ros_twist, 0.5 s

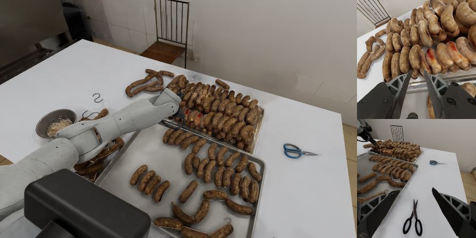R 262 -405 184, 77 30 -57, 38 -92 2, 82. L 636 195 106, 59 17 -79, -14 -94 -31, 33. Camera 76 -101 787, 58 28 -77, 44 -90 0

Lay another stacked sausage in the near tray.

right_twist: {linear: {x: 0.000, y: 0.000, z: 0.000}, angular: {x: 0.00, y: 0.00, z: 0.00}}
right_gripper: {position: 0.082}
left_twist: {linear: {x: 0.051, y: -0.002, z: 0.002}, angular: {x: 0.05, y: 0.00, z: 0.00}}
left_gripper: {position: 0.033}
